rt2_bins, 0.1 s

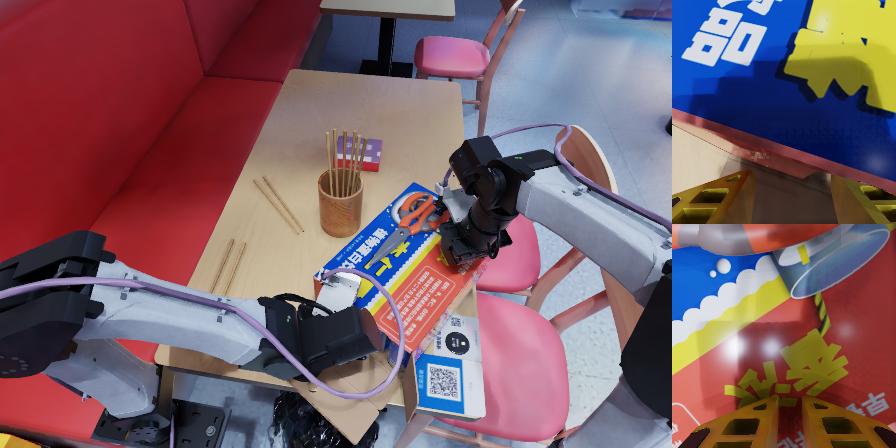R 321 -150 151, 19 10 -98, 45 -89 0, 12. L 200 47 91, 72 -14 -68, -20 -98 -1, 40. Camera -122 -4 725, 64 11 -76, 16 -99 0

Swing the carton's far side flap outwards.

0 128 128 128 128 128 128 224 130 133 127 129 128 129 147
